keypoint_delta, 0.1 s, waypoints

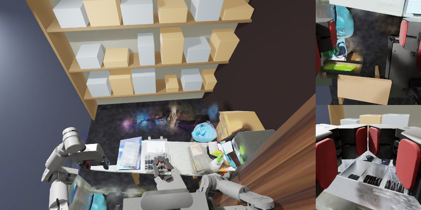R -23 1205 485, -41 5 91, 91 0 42, 8. L -434 1122 394, 0 100 -1, 100 0 3, 106. Camera 1266, -1 76 65, 100 2 0

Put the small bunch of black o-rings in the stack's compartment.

R500494500507499503493500497 L500500500501500499501500499
